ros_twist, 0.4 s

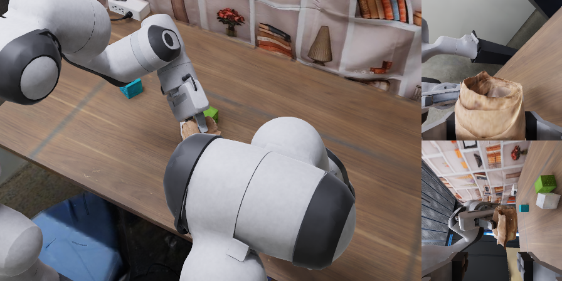R 399 -69 234, 38 92 8, 2 7 -100, 52. L 471 49 214, -47 -65 -60, 34 49 -80, 59. Camera -160 -302 1110, 54 27 -79, 46 -89 0

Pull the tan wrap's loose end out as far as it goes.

right_twist: {linear: {x: 0.014, y: 0.031, z: 0.002}, angular: {x: 0.03, y: -0.01, z: 0.00}}
right_gripper: {position: 0.054}
left_twist: {linear: {x: -0.003, y: 0.052, z: 0.013}, angular: {x: -0.04, y: 0.04, z: 0.27}}
left_gripper: {position: 0.052}
